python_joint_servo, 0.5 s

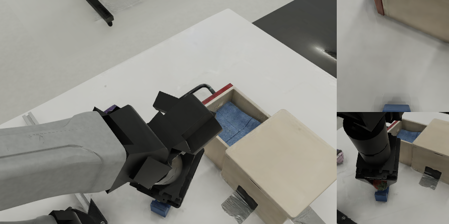R joints -1 62 29 -36 -13 -26, 188 17 45, 36 22 -91, 47 -88 -3, 35. Camera 65 -168 585, 35 47 -81, 81 -59 0
arm.servo_j([-0.014, 1.083, 0.514, -0.628, -0.227, -0.452])
arm.gripper.move(0.035)

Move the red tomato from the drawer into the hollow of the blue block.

arm.servo_j([-0.016, 1.076, 0.496, -0.597, -0.205, -0.452])
arm.gripper.move(0.024)
